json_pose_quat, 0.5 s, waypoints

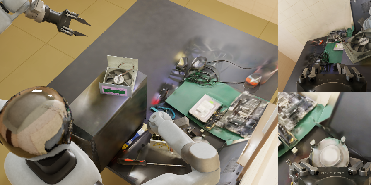R 584 -182 45, 43 -48 -76, -74 -68 1, 96. L 475 385 517, 60 -59 -54, -79 -35 -51, 45. Camera -145 -450 1473, 44 39 -81, 66 -75 0
{"right": {"position": [0.584, -0.182, 0.045], "rotation": [0.145, 0.860, -0.375, 0.314], "gripper": 0.096}, "left": {"position": [0.475, 0.385, 0.517], "rotation": [0.030, 0.667, -0.570, 0.479], "gripper": 0.045}}

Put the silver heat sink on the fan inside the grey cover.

{"right": {"position": [0.589, -0.182, 0.084], "rotation": [0.137, 0.865, -0.363, 0.319], "gripper": 0.054}, "left": {"gripper": 0.046}}
